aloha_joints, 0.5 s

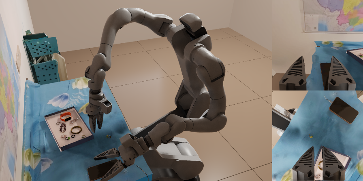R joints 47 1 -138 -83 56 -19 45, 375 35 66, 8 3 -100, 82 56 9, 36. L joints 91 5 -17 -136 -7 48 -12, 423 336 95, 93 0 -38, 0 -100 0, 119. Base. Camera 525 1131 1060, -27 -78 -56, -95 33 0
[1.592, 0.090, -0.300, -2.367, -0.123, 0.835, -0.207, 0.99, 0.826, 0.023, -2.408, -1.456, 0.976, -0.329, 0.793, 0.30, 0.000, 0.000, 0.000]

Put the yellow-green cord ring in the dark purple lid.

[1.592, 0.090, -0.300, -2.367, -0.123, 0.835, -0.207, 0.99, 0.827, 0.031, -2.373, -1.480, 0.964, -0.335, 0.825, 0.32, 0.000, 0.000, 0.000]
